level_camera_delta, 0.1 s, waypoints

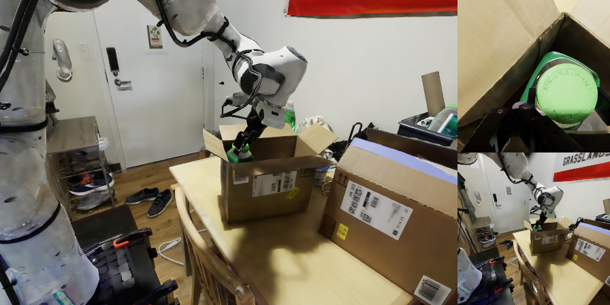R 56 366 705, -34 91 25, 60 0 80, 58. Camera 602, 1 48 88, 100 -3 0

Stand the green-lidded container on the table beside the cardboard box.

R501478502500500500460
